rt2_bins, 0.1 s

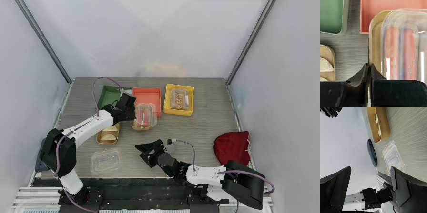R 187 19 128, 71 63 -33, -25 -21 -95, 67. L 393 89 119, 63 -8 -77, 2 -99 12, 3. Camera -92 -46 940, 55 -3 -83, -1 -100 3

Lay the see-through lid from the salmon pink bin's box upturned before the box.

0 133 118 128 130 127 131 43 118 129 126 129 129 127 255
